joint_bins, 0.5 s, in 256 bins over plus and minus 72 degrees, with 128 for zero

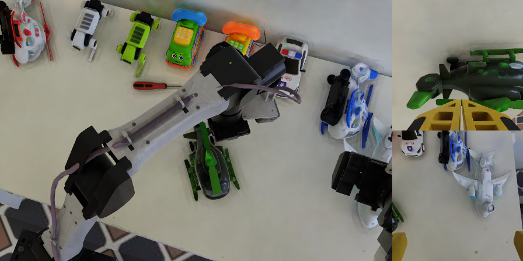R joints -14 76 98 -84 -6 -10, 272 -274 324, 48 0 -88, -2 -100 -2, 94. L joints -35 124 120 -87 0 23, 338 -12 151, -1 1 -100, -85 -52 1, 0. Camera 42 -46 1061, 28 9 -95, 29 -96 0

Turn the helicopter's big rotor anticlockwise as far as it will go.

128 128 128 128 128 128 255 130 126 108 146 128 126 0
